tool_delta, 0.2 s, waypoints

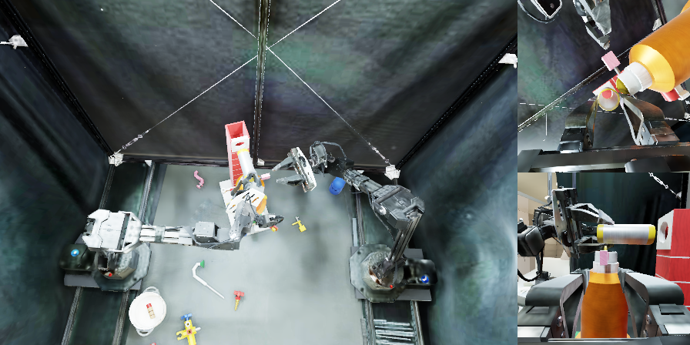R 97 914 444, -88 -32 -35, -36 -3 93, 31. L 4 854 418, 17 25 95, -51 85 -13, 36. Camera 1226, 4 90 44, 100 -4 0

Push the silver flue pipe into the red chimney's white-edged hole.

R500500500500500500501 L496496500502500498464
